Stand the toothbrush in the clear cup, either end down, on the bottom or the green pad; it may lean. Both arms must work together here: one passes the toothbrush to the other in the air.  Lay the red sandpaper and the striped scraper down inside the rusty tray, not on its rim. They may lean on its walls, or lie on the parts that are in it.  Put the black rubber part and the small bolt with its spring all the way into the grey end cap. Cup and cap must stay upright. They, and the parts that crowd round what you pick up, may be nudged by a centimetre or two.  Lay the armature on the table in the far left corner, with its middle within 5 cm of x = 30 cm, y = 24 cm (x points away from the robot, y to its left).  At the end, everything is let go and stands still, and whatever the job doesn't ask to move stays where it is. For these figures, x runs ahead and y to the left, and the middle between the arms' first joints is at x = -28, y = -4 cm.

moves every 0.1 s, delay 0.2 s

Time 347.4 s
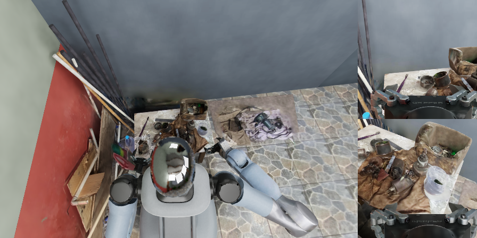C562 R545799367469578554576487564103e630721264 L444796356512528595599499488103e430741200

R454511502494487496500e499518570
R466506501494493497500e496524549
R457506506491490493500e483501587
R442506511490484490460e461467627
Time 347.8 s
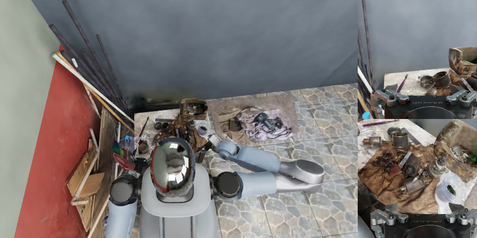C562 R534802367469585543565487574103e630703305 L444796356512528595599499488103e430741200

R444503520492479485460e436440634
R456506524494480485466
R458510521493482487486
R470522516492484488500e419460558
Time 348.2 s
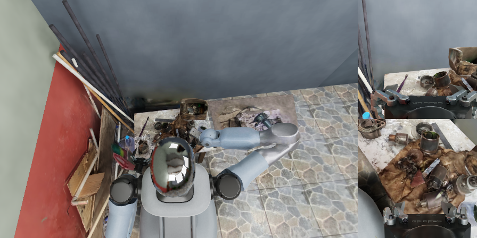C562 R512804369474593524543489590065e612694338 L444796356512528595599499488103e430741200

R481531517494484488500e426475542
R495531514495489491500
R499525510497493494500
R502515504498497497500e478496508
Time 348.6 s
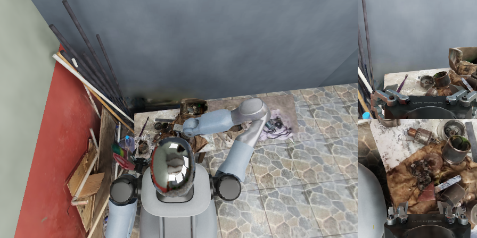C562 R502815374485599509519494598061e584682358 L444796356512528595599499488103e430741200

R500505501e486492503
R502499503
hold
hold
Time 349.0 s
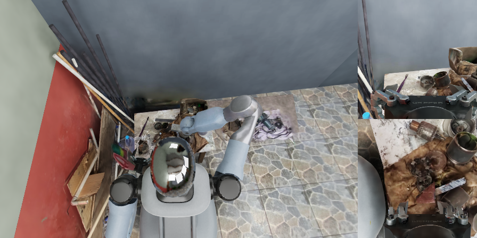C562 R502818374487599507517495598061e578683361 L444796356512528595599499488103e430741200

hold
R501510502500502500500
R500519504500503500500
R500523502e478503509
R499520502e472496508
R501514504
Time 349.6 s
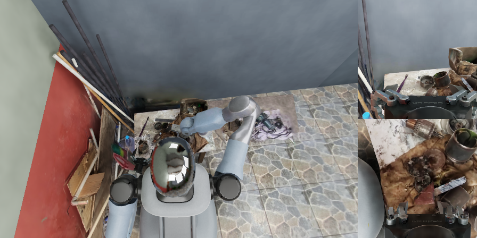C562 R501825374486599507520496598061e575684362 L444796356512528595599499488103e430741200

R501511503
R500507500500501499494e490499503
R500503500500501499494e491496501
R500500502501500500488
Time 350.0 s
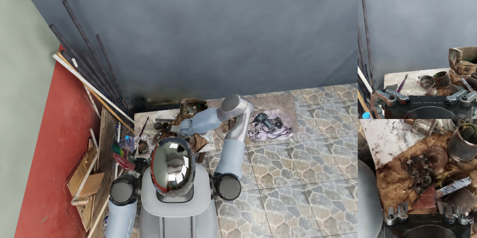C562 R501828375488599507520495598058e569684364 L444796356512528595599499488103e430741200

R501500502501500500488
R501500501500500500488
R501500500500500500488
R501500500500500500488
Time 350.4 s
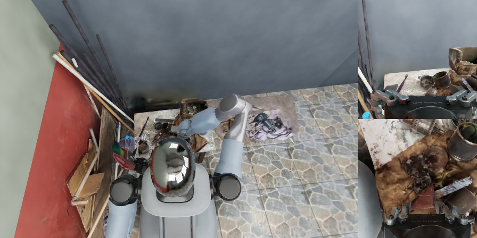C562 R501828375487599508520495598047e568683364 L444796356512528595599499488103e430741200

R501500501500500500494
R501500500500500500494
R501492501500500500494
R501484501500500500504
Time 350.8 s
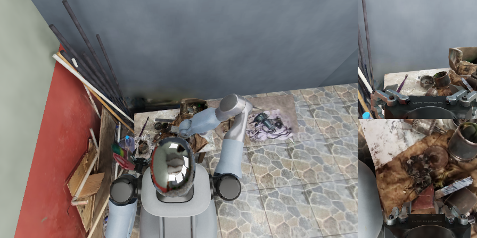C562 R501828375487599508520495598047e568682364 L444796356512528595599499488103e430741200

R500474500e497473492
R499469499e495467489
R500474501
R501481499
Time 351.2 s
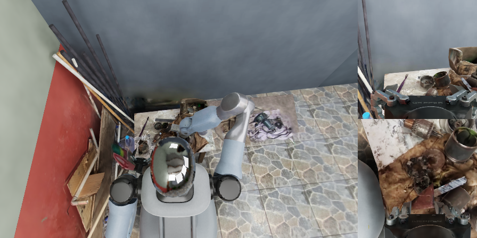C562 R501818376487599508521495598047e568675361 L444796356512528595599499488103e430741200

R500490498
R499496499e495493498
Re494496499
hold
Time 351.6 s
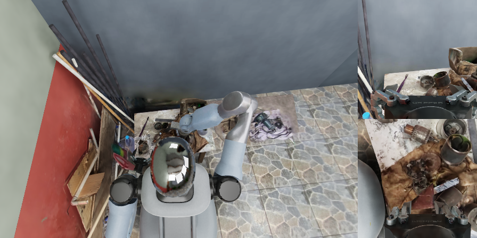C562 R501815376487599508521495598047e568670359 L444796356512528595599499488103e430741200

hold
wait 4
R501492509500504501500
R503483518500507502500
R507473536502513503500
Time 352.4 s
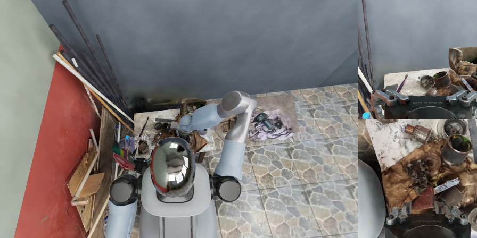C562 R502813377487599507524496597047e568667357 L444796356512528595599499488103e430741200

R510468546502518504500e507479486
R516475556502520504500e505485490
R523485561502520504500
R528495561502520504500
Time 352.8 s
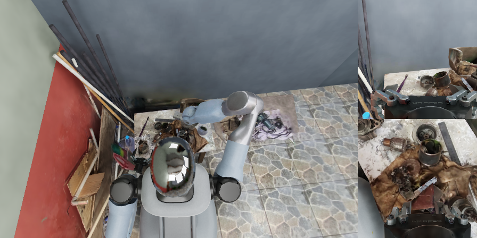C562 R505803391484598511544497590047e572664355 L444796356512528595599499488103e430741200

R529500560502519504500e503509504
R529502558501519504500e498510506
R530501560501520503500
R528506558501519503500
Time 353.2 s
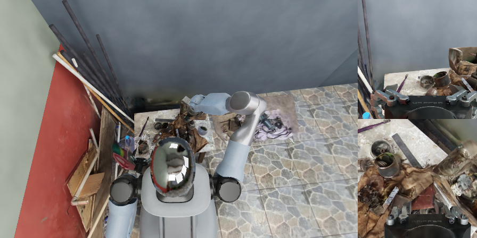C562 R516802418482597517570500572047e574668356 L444796356512528595599499488103e430741200

R526510557501518504500
R517525542501512502500
R507536529501506501500e484532517
R499536514e483527514
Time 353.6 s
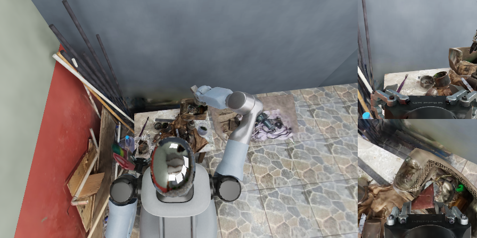C562 R523809437481596522583503556047e572676361 L444796356512528595599499488103e430741200

R501529509
R501522506
R501520503
R502512502500500499514
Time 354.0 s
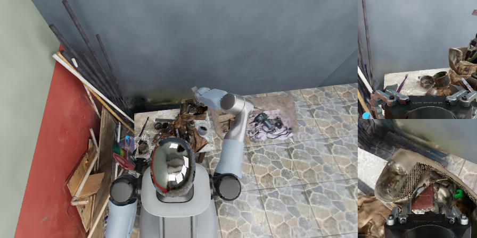C562 R522819440481596522583504555047e568684364 L444796356512528595599499488103e430741200

R502505501500500499509
R501501501500500500506
R502501501
R502501501
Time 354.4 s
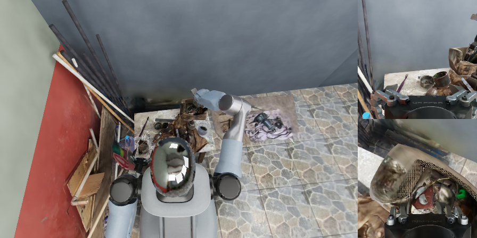C562 R522821440481596522583503555056e567687365 L444796356512528595599499488103e430741200

R502501500
R502501500
R502502500
R502502500
R502501500
R502501500
R502501500
R502501500
R502501500
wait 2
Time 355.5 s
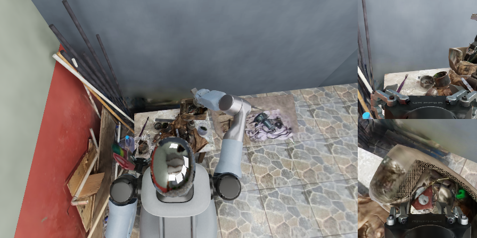C562 R522821440481596522583503555056e568686365 L444796356512528595599499488103e430741200

hold
R501489498
R501478496
R500461493501500500494
R499451488501500500494
R488456475499503500488
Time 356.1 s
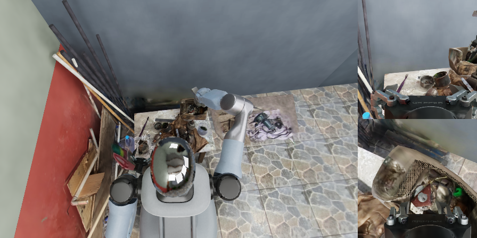C562 R524811438482596522584503555053e570678362 L444796356512528595599499488103e430741200

R477466463498505499488
R467484452497505499507
R463495450497506498512
R463502448497507498510
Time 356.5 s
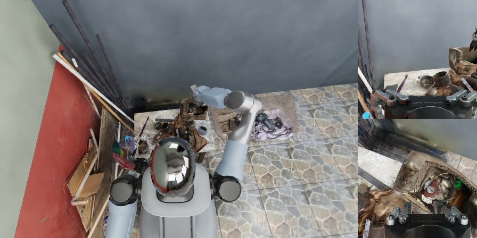C562 R518800427485596523588503548045e571668357 L444796356512528595599499488103e430741200

R462502449497506498500e497499501
R464504450497507498488e501508504
R461507449496508500494
R469521462496507499488
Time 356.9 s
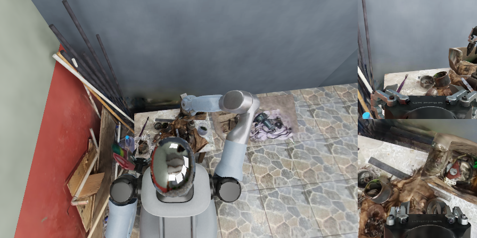C562 R502801405492598520594501535049e568670359 L444796356512528595599499488103e430741200

R476534476496508499488e510562522
R488534489497507499488e508555517
R493526498498504500488
R498513503499502500491
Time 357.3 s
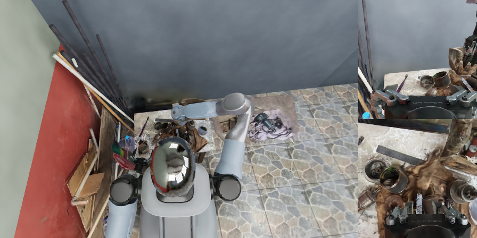C562 R495813397496598517597500526034e570683363 L444796356512528595599499488103e430741200

R499504502500501500494e502509501
Re504505500
hold
hold
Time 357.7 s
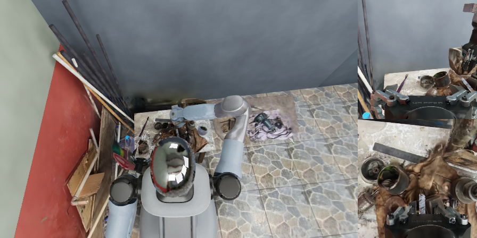C562 R495815398496599517597500524027e570689365 L444796356512528595599499488103e430741200

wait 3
R498508501501500497500
R497517502502501493500
R498521503501501495500e492531507
R501519504e507536503
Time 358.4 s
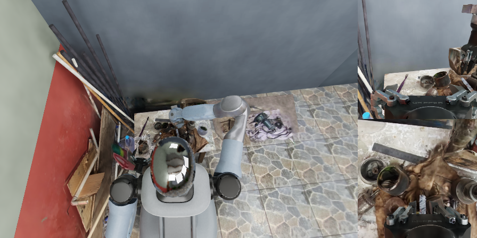C562 R494819398501598519597494524027e568693366 L444796356512528595599499488103e430741200

R502516503
R499511502
R500505502500500500474e505517500
R500502501500500499474e505514499
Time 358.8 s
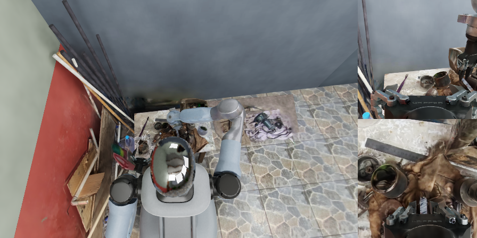C562 R494824399502598519597494523027e568701367 L444796356512528595599499488103e430741200

R500501500499501500484
R499501500499500500490
R500501500500500500490
R500500500500500500490
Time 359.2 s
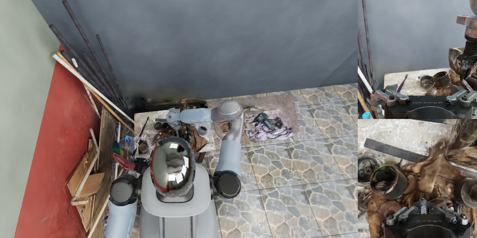C562 R494824399503598518597493523011e569704367 L444796356512528595599499488103e430741200

R500492499
R500485499
R499474502e515503496
R499469502e518507495
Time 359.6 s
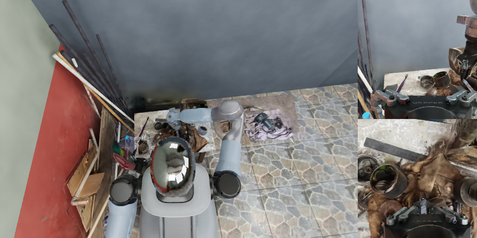C562 R495820399503598518597492523011e571704367 L444796356512528595599499488103e430741200

R497475499
R497481498
R500489500e506503498
R500495502e505506499
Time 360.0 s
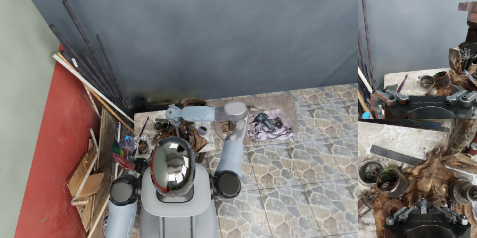C562 R494812399503598518597493523011e574704366 L444796356512528595599499488103e430741200

hold
hold
hold
hold
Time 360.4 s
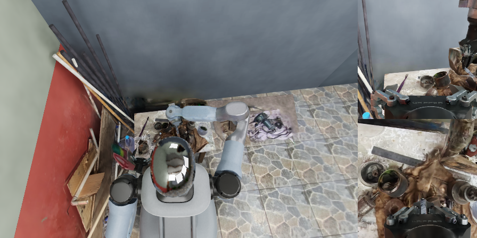C562 R494811399503598518597493523011e576704365 L444796356512528595599499488103e430741200

R502489504502498500490
R504478509503496499490
R506462517506493498490
R508452521508490498490
R516454530509489497490
R523460536509488497490
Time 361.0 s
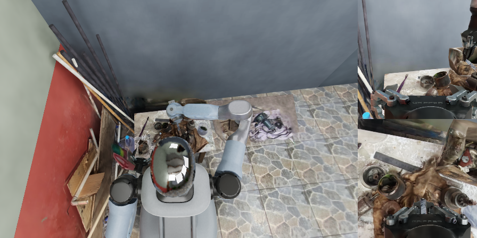C562 R498796406503596527593488534011e580697363 L444796356512528595599499488103e430741200

R532477540509489497490
R537488543509489497490e522483486
R540498542507490497490e515474486
R544497545508491496490
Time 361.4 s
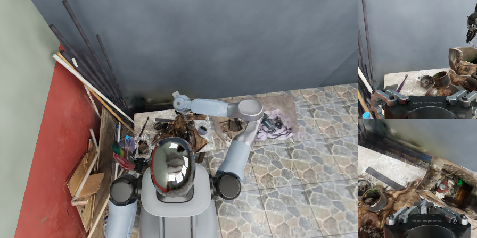C562 R509788423500592540585479549011e588690358 L444796356512528595599499488103e430741200

R543506543508492496490
R539514540506493497490
R528528529503496499490e495499502
R520537521e485499508
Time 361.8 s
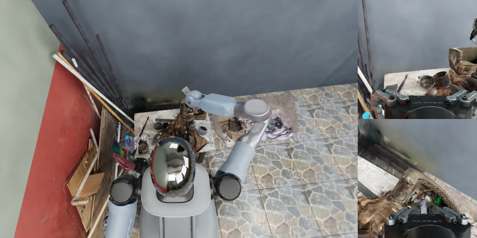C562 R523791440497587549578471556011e590686356 L444796356512528595599499488103e430741200

R514540516
R511541515
R508536509e482509511
R505527506e481502509
